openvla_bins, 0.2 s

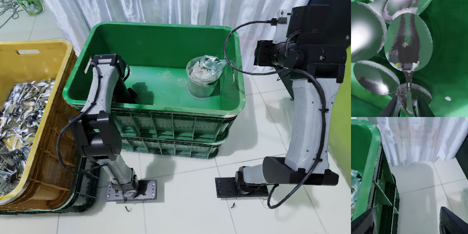R 282 -201 584, 5 -38 92, 100 3 -4, 59. L -186 -17 777, 13 61 79, 77 -56 31, 17. Camera 941, -2 -48 -87

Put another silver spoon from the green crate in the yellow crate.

128 128 128 128 128 128 156 128 131 133 122 128 128 44
